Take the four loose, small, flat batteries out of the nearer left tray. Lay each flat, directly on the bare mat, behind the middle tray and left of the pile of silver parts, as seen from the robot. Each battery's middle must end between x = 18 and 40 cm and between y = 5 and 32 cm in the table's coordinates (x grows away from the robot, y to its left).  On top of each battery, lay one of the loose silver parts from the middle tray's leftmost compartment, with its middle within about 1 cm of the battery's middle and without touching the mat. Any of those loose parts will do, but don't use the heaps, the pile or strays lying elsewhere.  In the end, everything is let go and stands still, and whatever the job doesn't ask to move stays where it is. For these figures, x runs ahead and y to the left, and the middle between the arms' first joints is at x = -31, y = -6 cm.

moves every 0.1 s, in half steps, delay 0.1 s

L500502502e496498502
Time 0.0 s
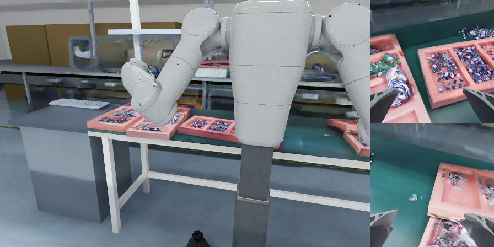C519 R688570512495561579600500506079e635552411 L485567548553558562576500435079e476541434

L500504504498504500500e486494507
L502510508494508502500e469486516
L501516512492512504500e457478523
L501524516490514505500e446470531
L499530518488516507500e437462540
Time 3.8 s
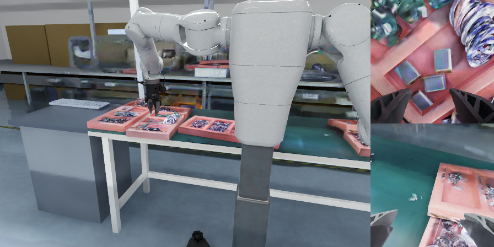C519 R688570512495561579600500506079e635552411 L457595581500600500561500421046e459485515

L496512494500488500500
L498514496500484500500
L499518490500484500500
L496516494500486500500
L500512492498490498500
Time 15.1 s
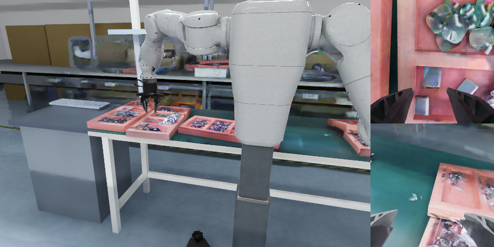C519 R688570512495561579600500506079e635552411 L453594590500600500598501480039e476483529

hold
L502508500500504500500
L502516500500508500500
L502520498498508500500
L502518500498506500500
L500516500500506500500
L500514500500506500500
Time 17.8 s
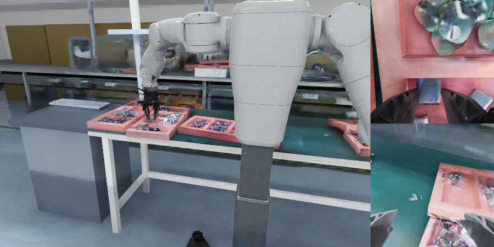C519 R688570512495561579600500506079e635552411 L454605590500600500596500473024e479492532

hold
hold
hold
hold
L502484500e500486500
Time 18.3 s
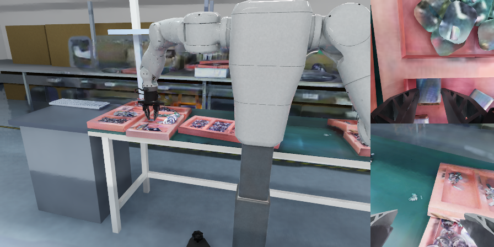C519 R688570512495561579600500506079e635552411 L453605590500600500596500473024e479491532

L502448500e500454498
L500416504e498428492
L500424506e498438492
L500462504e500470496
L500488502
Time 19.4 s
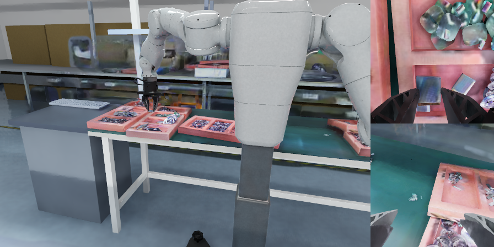C519 R688570512495561579600500506079e635552411 L453592590500600500596500473024e480480531

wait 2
L517500513502502500490e508500504
L569502544506506500490e531500516
L644506575510514499490e564498530
L713514581512520499490e592500538
L759524560508522498490e610502537
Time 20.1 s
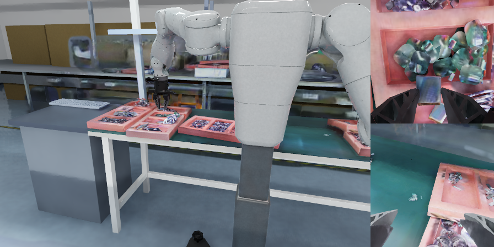C519 R688570512495561579600500506079e635552411 L473592601499600507594503467024e488480535

L785534521502522496490e620510529
L782540479498522496490e619514519
L748540445494520496490e606514508
L692534434492516498490e584514501
L615524447494510500490e552510499
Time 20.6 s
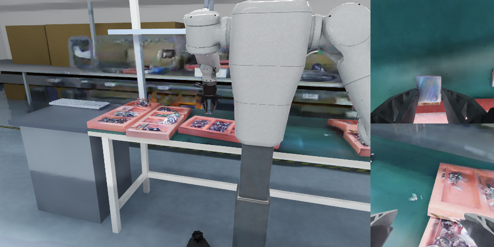C519 R688570512495561579600500506079e635552411 L539600602503600508588502452024e515481541

L544512475e520506499
L506506492
hold
hold
hold
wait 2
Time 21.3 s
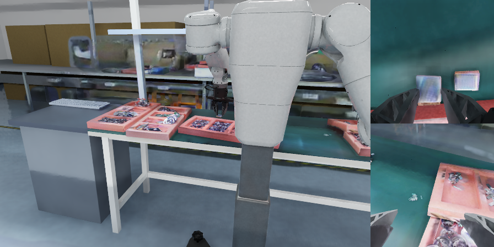C519 R688570512495561579600500506079e635552411 L549602597503600507586501449024e521483540

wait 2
L500512500
L500522500
L500526502
L502524502
L502522502
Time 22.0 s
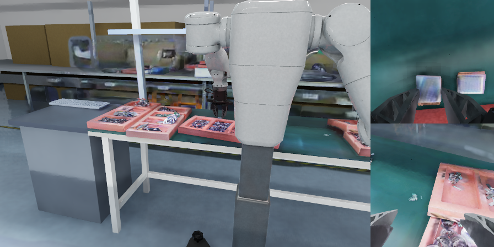C519 R688570512495561579600500506079e635552411 L549606596503600506586501449024e522486541

L502512502e518508499
L502508502e520504497
L496508506
L498504506500500500517
L500500502500500500517
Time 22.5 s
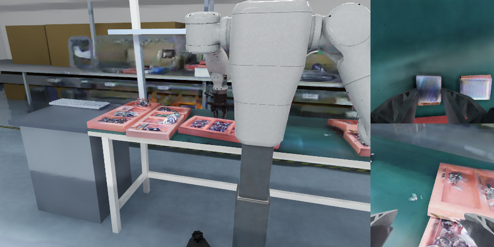C519 R688570512495561579600500506079e635552411 L549609596503600506586500449025e525488540

L500500500500500500514
hold
hold
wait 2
L500488500
L500476500
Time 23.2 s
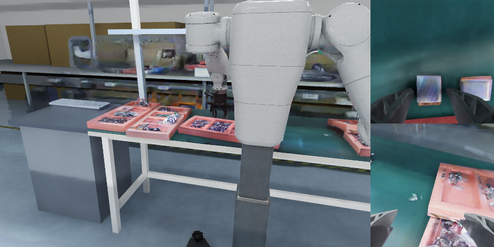C519 R688570512495561579600500506079e635552411 L549609596504600506586500449040e525488540

L500466504
L496466506
L494468504e506470494
L496476504e510476495
L498486506
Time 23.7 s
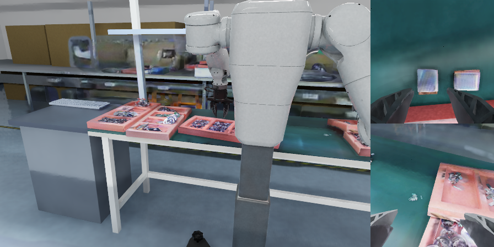C519 R688570512495561579600500506079e635552411 L549603596504600505586499450040e525483540

L498494504
L500496502
L500496502
L500496502
L500498504
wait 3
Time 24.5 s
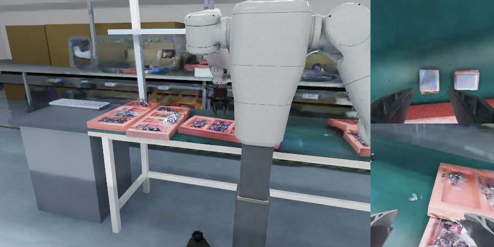C519 R688570512495561579600500506079e635552411 L549602597504600506586500449040e525481540

L496498502502502500500e498498500
L485496511504506502500e494494500
L469490520508512502500e488490501
L454486529510518503500e480484501
L442482527510524503500e474480500
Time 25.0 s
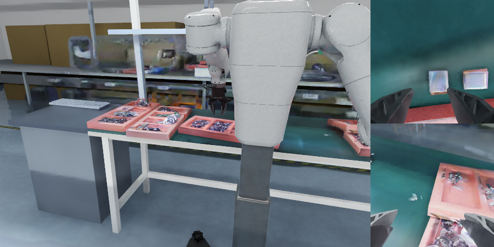C519 R688570512495561579600500506079e635552411 L545600600503599510582503443040e524480540

L437482522510530503500e470476498
L431480512508534504500e468474498
L430480502504536506500e466474496
L429482488498538506500e464474494
L429486476494538506500e464476494
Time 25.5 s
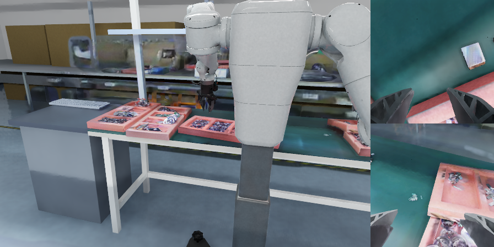C519 R688570512495561579600500506079e635552411 L529596603503599515559510420040e516474539

L428488466490536505500e466476492
L432490458488534505500e470478492
L439490454488530505500e472480492
L449492455486526503500e476484493
L460494466488518503500e482488495
